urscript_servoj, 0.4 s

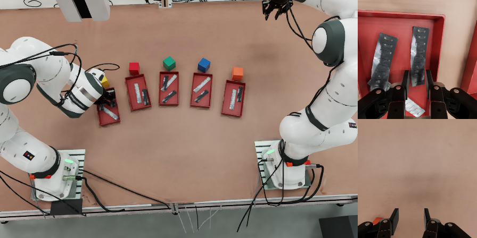R joints -5 14 6 -105 -2 118 2, 621 -515 249, 0 0 -100, -1 -100 0, 44. L joints -34 11 -7 -155 -80 172 24, 323 295 21, 7 -27 -96, 23 -93 27, 27. Camera -308 -25 1214, 40 -2 -92, -5 -100 0
servoj([-0.0795, 0.2358, 0.1004, -1.8247, -0.0384, 2.0667, 0.0417]) # right
rq_move(126) # right
servoj([-0.5959, 0.1840, -0.1215, -2.7093, -1.4035, 3.0048, 0.4154]) # left
rq_move(177) # left

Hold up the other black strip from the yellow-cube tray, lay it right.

servoj([-0.6314, -0.0184, -0.0024, -2.8286, -0.7799, 2.9152, -0.1400]) # left
rq_move(176) # left
